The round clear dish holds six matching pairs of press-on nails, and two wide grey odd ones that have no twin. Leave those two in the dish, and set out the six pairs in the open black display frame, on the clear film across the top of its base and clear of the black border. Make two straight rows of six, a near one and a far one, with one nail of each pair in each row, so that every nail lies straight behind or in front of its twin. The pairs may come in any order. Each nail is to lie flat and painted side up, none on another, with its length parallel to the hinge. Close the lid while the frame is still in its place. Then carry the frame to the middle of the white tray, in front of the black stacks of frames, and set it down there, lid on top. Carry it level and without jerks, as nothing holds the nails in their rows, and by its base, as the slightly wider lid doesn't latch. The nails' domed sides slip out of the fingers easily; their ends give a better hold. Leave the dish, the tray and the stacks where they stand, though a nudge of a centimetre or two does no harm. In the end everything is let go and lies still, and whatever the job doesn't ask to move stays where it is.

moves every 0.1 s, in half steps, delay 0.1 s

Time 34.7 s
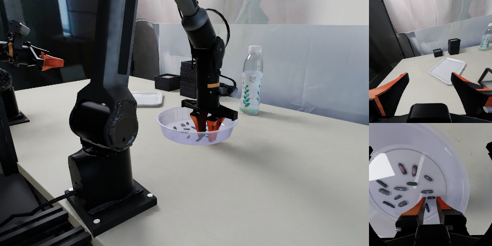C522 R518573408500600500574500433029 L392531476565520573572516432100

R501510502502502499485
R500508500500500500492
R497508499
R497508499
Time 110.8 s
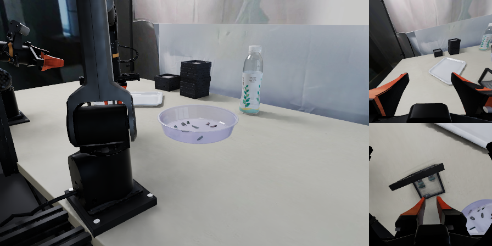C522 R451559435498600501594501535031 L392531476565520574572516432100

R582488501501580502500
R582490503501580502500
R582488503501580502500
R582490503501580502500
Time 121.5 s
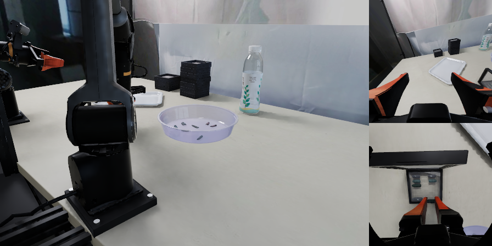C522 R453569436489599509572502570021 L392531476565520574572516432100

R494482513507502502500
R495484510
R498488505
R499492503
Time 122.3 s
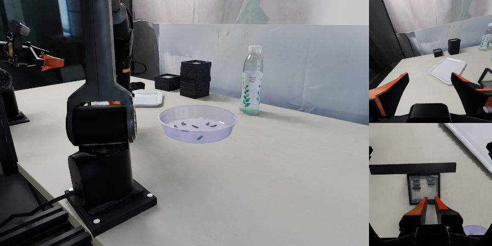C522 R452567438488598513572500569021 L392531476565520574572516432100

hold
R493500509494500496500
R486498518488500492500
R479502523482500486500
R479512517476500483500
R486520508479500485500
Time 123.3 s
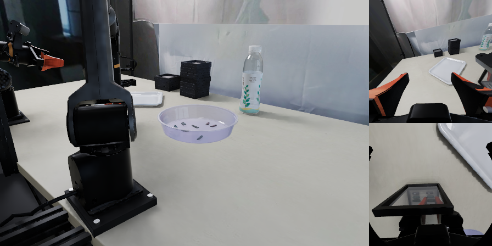C522 R446567445496600505572499569021 L392531476565520574572516432100

R505522492492500497500
R505522492494500496500
R507520491494498496500
R507518491495498498500
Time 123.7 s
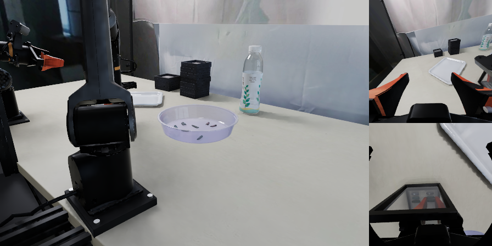C522 R446569445497600504573500569021 L392531476565520574572516432100

R507516491495498498500
R505516492495498498500
R505516492495500498500
R505514492
R504512494
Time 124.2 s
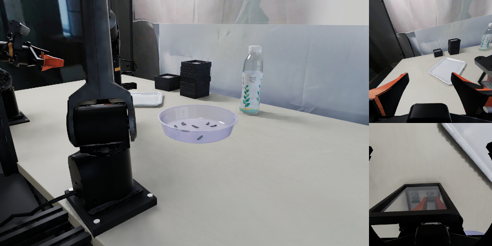C522 R446570444497600503573500569021 L392531476565520574572516432100

R502508495
R501504497
hold
hold
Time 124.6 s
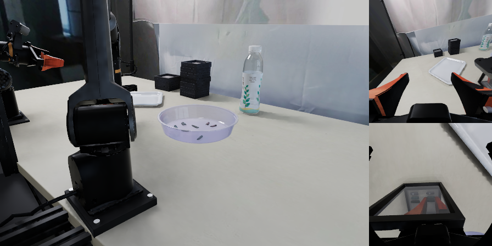C522 R447571444498600501573500569021 L392531476565520574572516432100

hold
R500498500500500500507
R502500499500500500507
hold
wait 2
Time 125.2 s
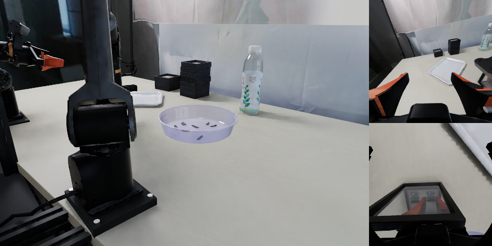C522 R447571444498600501573500569027 L392531476565520574572516432100

hold
R503476497
R506454493
R531426486500494500500
R553404482500490500500
R597424484502482499506
R629452485501478497506
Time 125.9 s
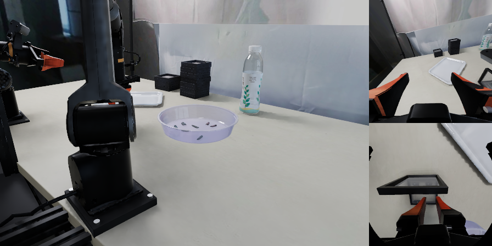C522 R452561442498600501570500571028 L392531476565520574572516432100

R648478484499474498500
R653490480497474497500
R653492480499472496500
R651492480499472498500
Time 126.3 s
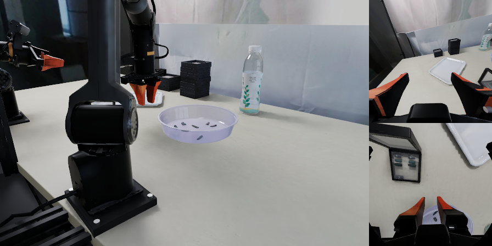C522 R475558440499600502561499579032 L392531476565520574572516432100

R651492480499470498500
R651492480499470498500
R650502483499472498500
R648512484497472499500
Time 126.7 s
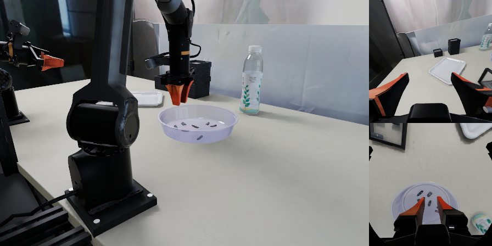C522 R500557437500600502549498587032 L392531476565520574572516432100

R611536487497478499500
R574558491497484499500
R537554496500492500500
R519542504
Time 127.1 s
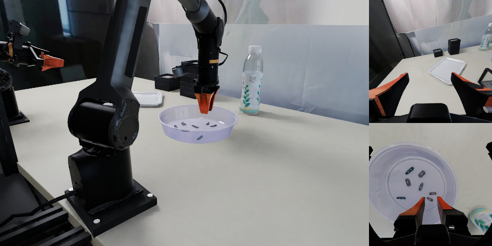C522 R518565434500600499539501592032 L392531476565520574572516432100

R510522503
R507510502
R505504502
R504502500
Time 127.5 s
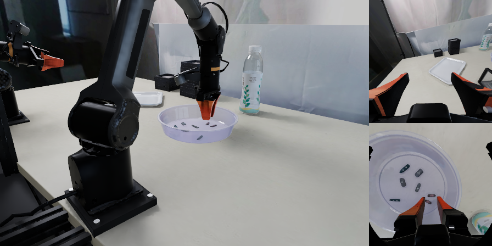C522 R518568435500600500538500592032 L392531476565520574572516432100

R504502500
hold
hold
hold
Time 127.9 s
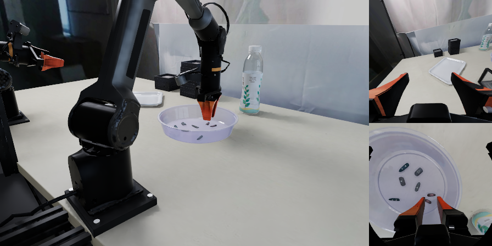C522 R519568434500600500538500593032 L392531476565520574572516432100

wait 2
R499510503
R497520503
R497526503
R496526501
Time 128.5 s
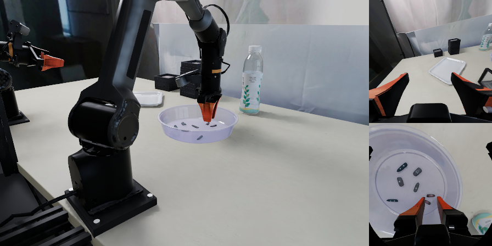C522 R519570435501600501538499592032 L392531476565520574572516432100

R496520501
R496516501
R496512500
R496512500
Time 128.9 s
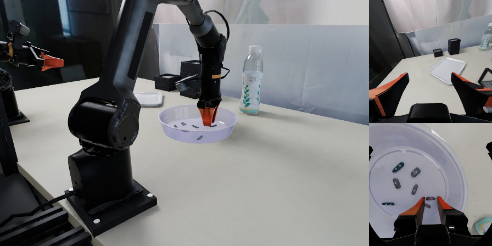C522 R519573435501600501538499592032 L392531476565520574572516432100

R496508500
R496506500
R496506500
R496506500
R496506500
R496506500
R497506499
R497506499
R497506499498498501485
R497506499498498501485
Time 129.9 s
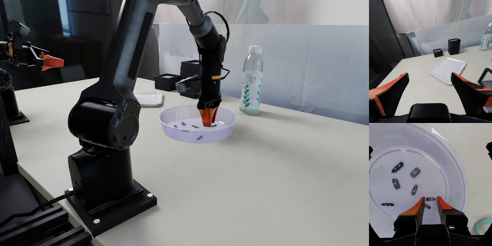C522 R519573435501600501538499592026 L392531476565520574572516432100

R497506499498500501492
R497506499
R497506499
R497504499
R497490499498500501507
R497476499
R490444497501504502500
R486410497501508502500
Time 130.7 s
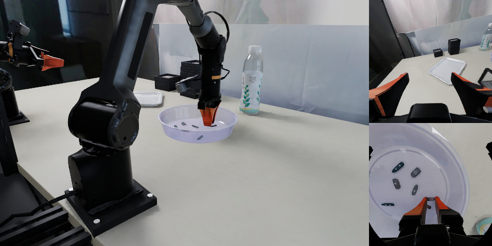C522 R519573434500600500538500592022 L392531477565520574572516432100

R440394493504516505500
R398394492508522505500
R359428484508526510500
R339458478507528512500
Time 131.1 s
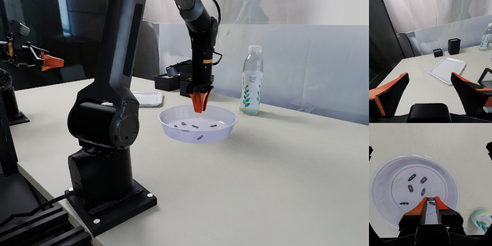C522 R506560433497600502546499589022 L392531476565520574572516432100

R335476478508530510500
R337478483512530508500
R339478487512530508500
R340478486512530510500
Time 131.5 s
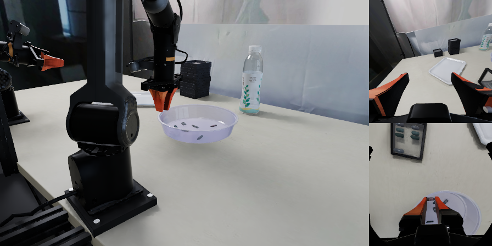C522 R481560429493600503557502582022 L392531476565520574572516432100

R341488493512530510500
R341498499512530510500
R372514517512524508500
R403528531509516507500
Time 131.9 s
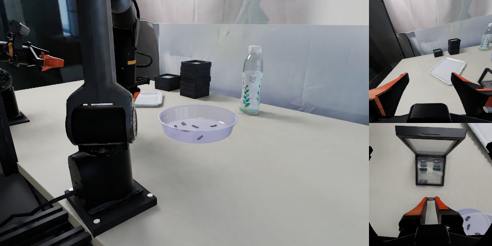C522 R455561427490599508568501573022 L392531476565520574572516432100

R441528531506510504500
R464520529505506502500
R480498525507502502500
R488488520507502502500
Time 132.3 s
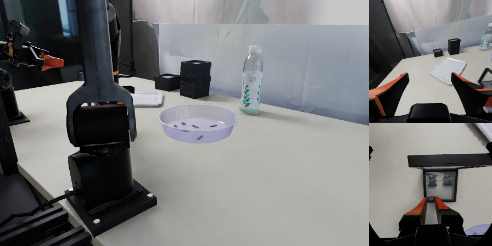C522 R445568429489599509572502570022 L392531476565520574572516432100

R493482516507502502500
R497482514507502502500
R497482514
R496482512
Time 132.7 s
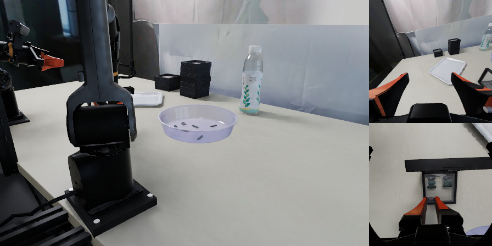C522 R445568430489599510572502569022 L392531476565520574572516432100

R495482510
R497486508
R500488504
R501494502
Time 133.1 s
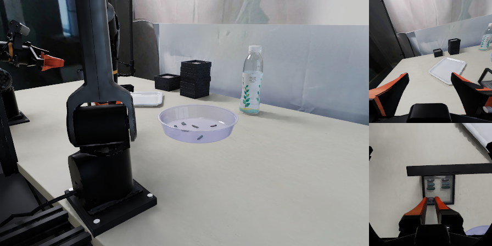C522 R445567431488599512573501569022 L392531476565520574572516432100

hold
hold
hold
R498502505491498493500
R493504509483498485500
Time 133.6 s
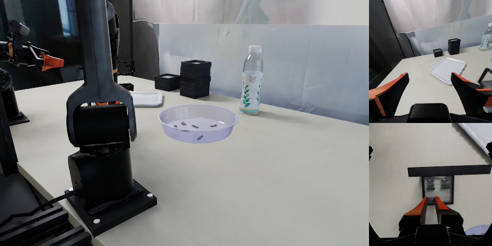C522 R444566432488598513573500569022 L392531476565520574572516432100

R493510509478498481500
R497520497475500480500
R502526493481500484500
R505526490488500490500
